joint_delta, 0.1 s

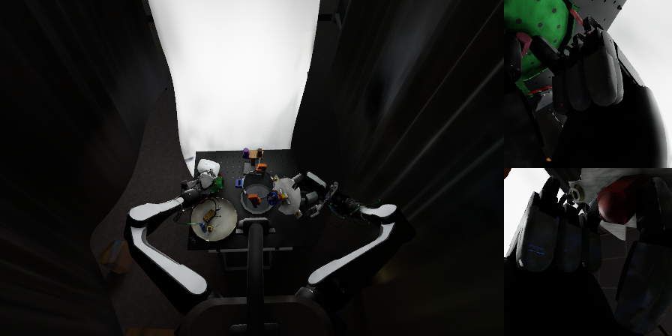R joints -61 -56 76 -16 81 38, 354 -138 216, -40 80 45, -90 -43 -4, 26, tips 39 97 69, 43 48 76, 23 76 1, 39 72 -12, 53 71 -25. L joints 32 -71 76 -85 -31 142, 533 189 13, -1 -33 -94, 99 -10 2, 11, tips 34 -90 73, 36 -57 80, 15 -76 10, 30 -76 -4, 44 -76 -15. Camera -127 35 1157, 54 -3 -84, -4 -100 1

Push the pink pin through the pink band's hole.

R500500500500500500474t500500500i500500500m500500500 L482514485471500538489t500500500i500500500m500500500r500500500
